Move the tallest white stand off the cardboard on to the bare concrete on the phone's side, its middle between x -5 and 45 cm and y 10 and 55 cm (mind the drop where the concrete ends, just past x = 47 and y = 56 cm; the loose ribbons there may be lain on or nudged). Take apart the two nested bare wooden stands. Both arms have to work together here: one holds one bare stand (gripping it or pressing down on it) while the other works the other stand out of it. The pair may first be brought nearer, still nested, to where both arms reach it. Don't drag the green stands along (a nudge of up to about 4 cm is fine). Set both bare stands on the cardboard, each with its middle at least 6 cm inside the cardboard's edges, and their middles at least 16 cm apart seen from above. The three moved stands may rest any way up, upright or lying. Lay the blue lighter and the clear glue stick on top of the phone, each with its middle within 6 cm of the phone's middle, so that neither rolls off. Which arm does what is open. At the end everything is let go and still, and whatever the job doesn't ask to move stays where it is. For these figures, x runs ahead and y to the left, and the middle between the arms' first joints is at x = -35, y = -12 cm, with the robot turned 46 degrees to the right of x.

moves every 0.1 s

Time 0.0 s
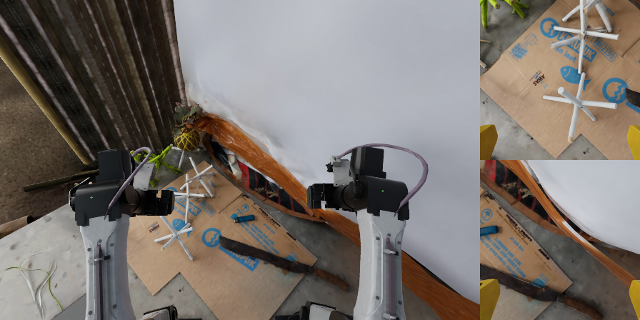C550 R564645338501587549600498502094 L436645332498587549600501502094

L512509504499506500500
L524518508498512500500
L526519508498514500500
L529520508498516500492
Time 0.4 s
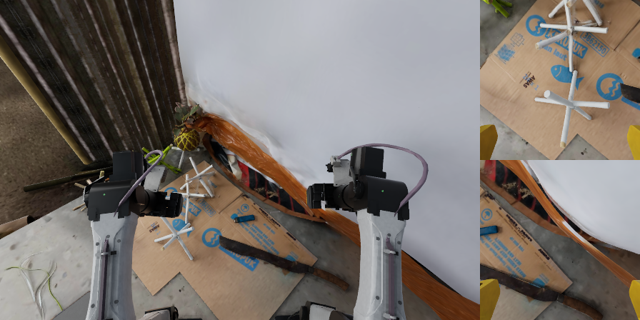C550 R564645338501587549600498502094 L441651334503589546600501492092

L532520510498518501492
L532521510497518500495
L533522510497518500492
L534524511497519500493
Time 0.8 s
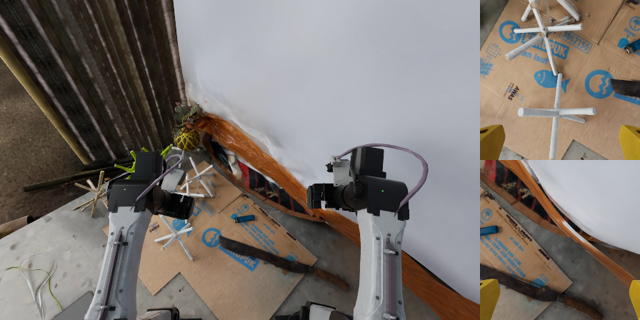C550 R564645338501587549600498502094 L451657337510590542597501475081

L533522510497518500500
L534524510497519500492
L535524510498520501492
L533523509497519500500
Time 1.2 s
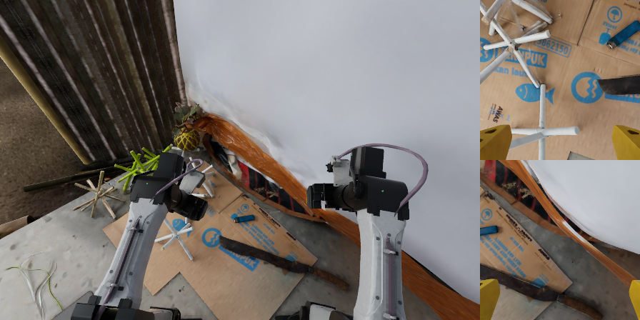C550 R564645338501587549600498502094 L461665341516592537590501457072

L533524508497519501493
L535526509497520501493
L533524508497519501500
L533526508497520501492
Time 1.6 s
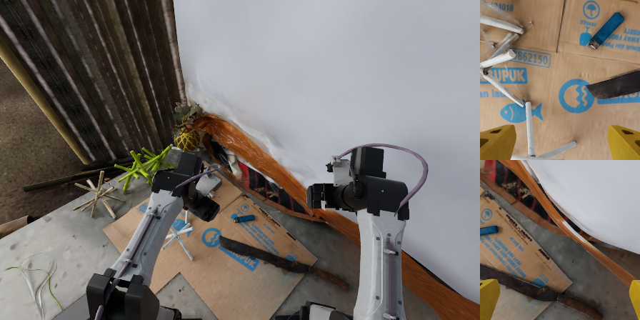C550 R564645338501587549600498502094 L471673345520593530581501441064

L534527508498520501492
L532525507498519500500
L532527506497520501492
L533528507497521501492
